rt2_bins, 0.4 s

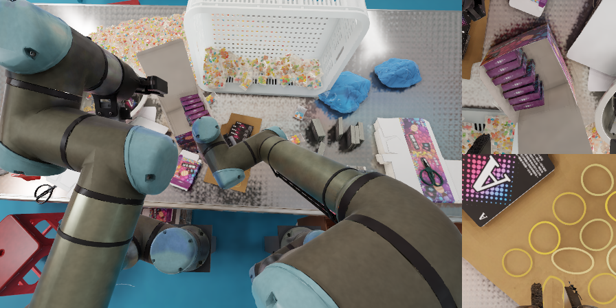R 302 118 47, 1 0 -100, -89 -46 -1, 19. L 372 269 417, 46 1 -89, -2 100 0, 88. Camera 34 38 852, 37 2 -93, 1 -100 -2

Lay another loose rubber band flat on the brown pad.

0 128 129 114 128 128 128 151 128 128 128 128 128 128 0
